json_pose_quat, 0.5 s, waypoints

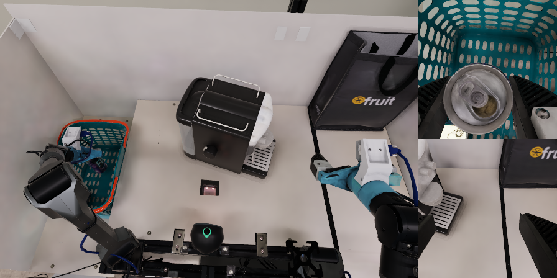R 206 -291 493, 79 -2 -62, 1 -100 5, 93. L 344 514 162, 47 4 -88, 10 -99 1, 56. Camera -93 28 1072, 51 2 -86, 5 -100 1
{"right": {"position": [0.206, -0.291, 0.493], "rotation": [0.021, 0.899, 0.016, 0.437], "gripper": 0.093}, "left": {"position": [0.344, 0.514, 0.162], "rotation": [0.009, -0.969, -0.050, -0.242], "gripper": 0.056}}

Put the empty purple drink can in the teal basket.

{"left": {"position": [0.342, 0.512, 0.134], "rotation": [0.009, -0.970, -0.053, -0.237], "gripper": 0.049}}
